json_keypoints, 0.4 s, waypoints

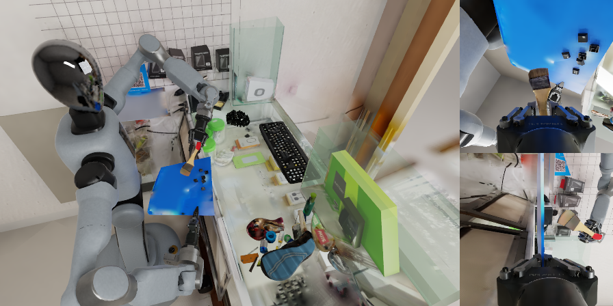R 304 -212 20, 34 94 -1, -1 1 100, 4. L 332 -38 161, -44 -76 -48, 88 -24 -42, 23. Camera 255 -861 983, 20 68 -70, 96 -28 0
{"right": {"points": [263.6, -325.2, 21.4, 304.0, -212.3, 8.2, 303.9, -212.0, 32.4]}, "left": {"points": [385.2, 53.1, 218.8, 351.2, -42.8, 151.7, 313.6, -32.5, 169.7]}}

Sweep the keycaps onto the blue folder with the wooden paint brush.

{"right": {"points": [244.8, -313.7, 21.0, 306.4, -210.8, 10.3, 306.4, -210.7, 30.3]}, "left": {"points": [364.3, 78.5, 200.9, 347.8, -28.1, 147.5, 334.3, -31.4, 161.9]}}
